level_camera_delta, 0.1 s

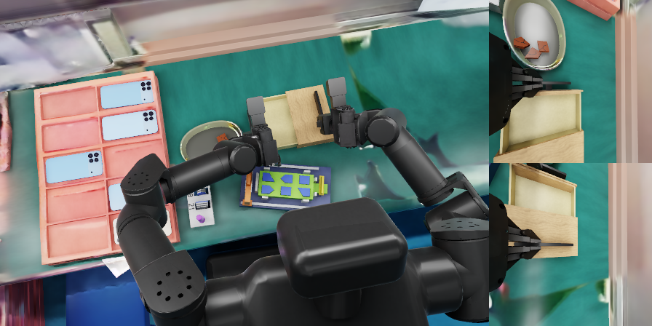R 246 1107 434, -11 88 46, 98 2 20, 8. L 29 1134 390, -12 88 45, 98 3 21, 8. Camera 1175, 0 97 26, 100 0 0

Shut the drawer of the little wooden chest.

R504499501500501499492 L502497500500500500492
